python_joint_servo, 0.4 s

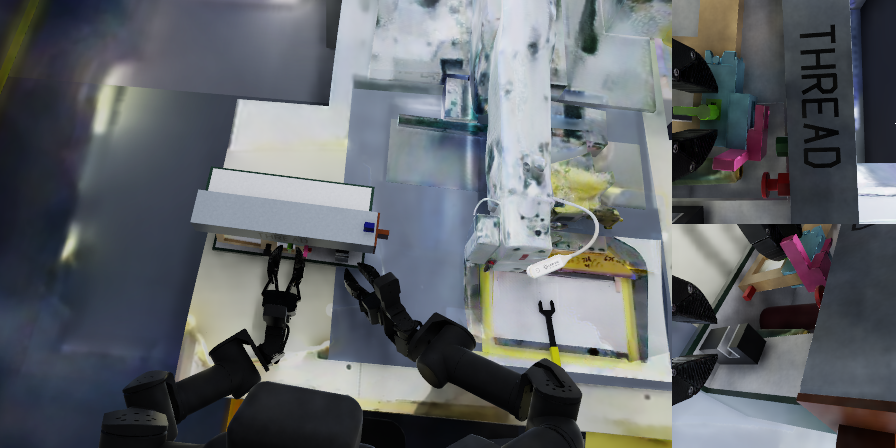R joints -40 -47 89 -95 -61 -7 -22, 473 -65 92, 71 50 -49, 54 -84 -7, 27. L joints -18 21 -69 -59 24 -40 50, 499 101 118, 100 -4 1, -4 -100 -4, 33. Camera 62 -41 1441, 37 2 -93, 9 -100 1
right.servo_j([-0.706, -0.815, 1.551, -1.660, -1.073, -0.129, -0.378])
right.gripper.move(0.027)
left.servo_j([-0.320, 0.360, -1.196, -1.038, 0.423, -0.690, 0.866])
left.gripper.move(0.033)

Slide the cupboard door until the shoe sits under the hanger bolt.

right.servo_j([-0.627, -0.494, 1.486, -1.803, -1.076, -0.079, -1.110])
right.gripper.move(0.026)
left.servo_j([-0.228, 0.626, -1.195, -1.432, 0.877, -0.652, 0.589])
left.gripper.move(0.034)
